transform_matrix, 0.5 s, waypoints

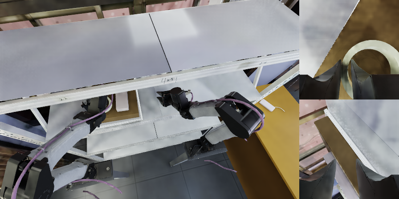R 338 -132 81, 82 22 -52, -54 2 -84, 33. L 321 244 121, 77 35 -54, 44 -90 4, 15. Camera -75 22 813, 47 -11 -88, -22 -98 0
right matrix: 0.172 -0.541 0.823 0.338 -0.976 0.023 0.219 -0.132 -0.137 -0.841 -0.524 0.081; gripper: 0.033
left matrix: 0.466 0.442 0.767 0.321 0.266 -0.896 0.355 0.244 0.844 0.038 -0.535 0.121; gripper: 0.015

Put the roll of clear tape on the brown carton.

left matrix: 0.491 0.496 0.716 0.324 0.294 -0.868 0.399 0.240 0.820 0.014 -0.573 0.105; gripper: 0.000
